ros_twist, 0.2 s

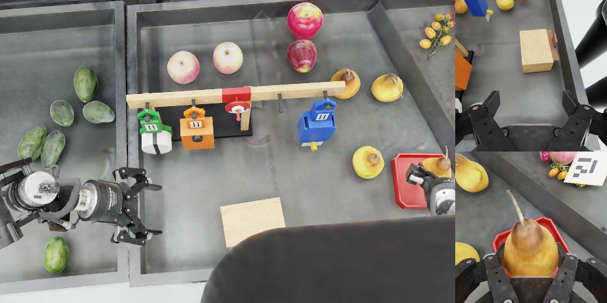R 374 -432 92, 59 -28 -76, -43 -90 0, 68. L 278 182 183, 3 -67 -74, -100 -4 0, 87. Camera 101 48 1053, 33 0 -94, -1 -100 0

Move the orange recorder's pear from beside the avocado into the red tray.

right_twist: {linear: {x: 0.005, y: -0.032, z: -0.004}, angular: {x: 0.00, y: -0.02, z: -0.13}}
right_gripper: {position: 0.062}
left_twist: {linear: {x: 0.000, y: 0.000, z: 0.000}, angular: {x: 0.00, y: 0.00, z: 0.00}}
left_gripper: {position: 0.087}
